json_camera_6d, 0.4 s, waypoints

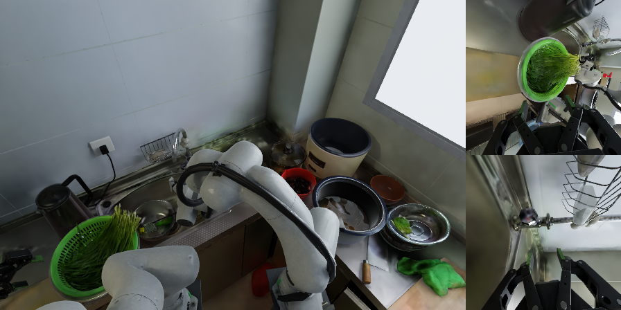R -175 61 1338, 7 -64 76, -5 -77 -64, 59. L -616 362 816, 39 24 89, 52 -85 0, 88. Camera 1079, 0 -71 -71
{"right": {"position": [-0.175, 0.061, 1.338], "rotation": [-0.997, -0.005, 0.083, -0.050, -0.766, -0.640], "gripper": 0.059}, "left": {"position": [-0.616, 0.362, 0.816], "rotation": [-0.759, -0.462, 0.459, 0.519, -0.855, -0.002], "gripper": 0.088}}

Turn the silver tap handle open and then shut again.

{"done": true}
